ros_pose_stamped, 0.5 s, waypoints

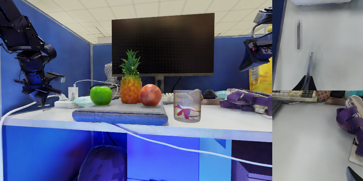R 278 -323 149, 90 0 -43, 0 -100 0, 87. L 440 343 40, 52 21 -83, -3 -97 -26, 4. Camera -30 -18 99, 100 1 -2, 1 -100 0
right_pose: {position: {x: 0.2778, y: -0.3232, z: 0.1493}, orientation: {x: -0.846, y: 0.001, z: -0.533, w: 0.001}}
right_gripper: {position: 0.0866}
left_pose: {position: {x: 0.4399, y: 0.3432, z: 0.0399}, orientation: {x: -0.955, y: 0.048, z: -0.266, w: 0.122}}
left_gripper: {position: 0.0043}

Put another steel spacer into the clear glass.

right_pose: {position: {x: 0.2780, y: -0.3232, z: 0.1495}, orientation: {x: -0.846, y: 0.002, z: -0.533, w: 0.001}}
right_gripper: {position: 0.0878}
left_pose: {position: {x: 0.4475, y: 0.3425, z: 0.0508}, orientation: {x: -0.949, y: 0.042, z: -0.286, w: 0.127}}
left_gripper: {position: 0.0000}
